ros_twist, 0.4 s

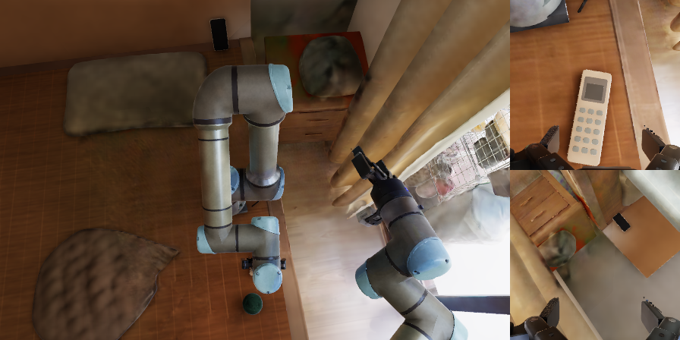R 376 243 514, 6 91 -42, -72 33 61, 87. L 81 90 86, 4 24 -97, 98 -22 -1, 88. Camera 29 -19 1284, 8 35 -93, 98 -22 0

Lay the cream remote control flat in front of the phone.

right_twist: {linear: {x: 0.000, y: 0.000, z: 0.000}, angular: {x: 0.00, y: 0.00, z: 0.00}}
right_gripper: {position: 0.087}
left_twist: {linear: {x: -0.039, y: -0.027, z: -0.072}, angular: {x: -0.06, y: 0.00, z: -0.18}}
left_gripper: {position: 0.088}
